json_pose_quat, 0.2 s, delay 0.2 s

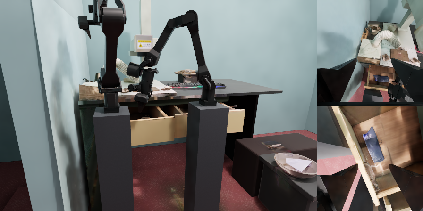R 135 75 -37, 9 20 -98, 95 -32 3, 74. L 241 260 312, 68 11 -73, 17 -99 0, 85. Camera -795 204 237, 94 -22 -27, -23 -97 0
{"right": {"position": [0.135, 0.075, -0.037], "rotation": [0.054, -0.808, -0.579, -0.097], "gripper": 0.074}, "left": {"position": [0.241, 0.260, 0.312], "rotation": [0.031, -0.926, -0.077, -0.368], "gripper": 0.085}}

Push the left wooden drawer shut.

{"right": {"position": [0.118, 0.063, -0.041], "rotation": [0.056, -0.823, -0.552, -0.122], "gripper": 0.000}, "left": {"gripper": 0.086}}
